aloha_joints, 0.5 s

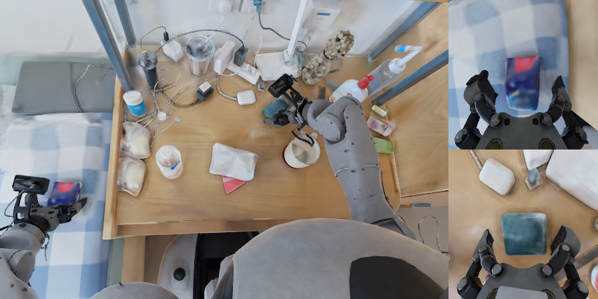R joints -70 -83 75 -87 -79 -25 63, 479 -102 21, 43 36 -83, 65 -76 0, 121. L joints 126 -66 -127 -93 60 -40 -25, 208 528 9, 63 -9 -77, -11 -99 2, 115. Camera 139 182 834, 24 -12 -96, -3 -99 12
[2.204, -1.160, -2.223, -1.629, 1.052, -0.694, -0.430, 0.95, -1.218, -1.444, 1.311, -1.516, -1.375, -0.439, 1.102, 1.00]

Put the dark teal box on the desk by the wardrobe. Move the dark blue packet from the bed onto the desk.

[2.210, -1.129, -2.201, -1.614, 1.045, -0.679, -0.402, 0.36, -1.216, -1.445, 1.308, -1.504, -1.378, -0.439, 1.091, 0.44]
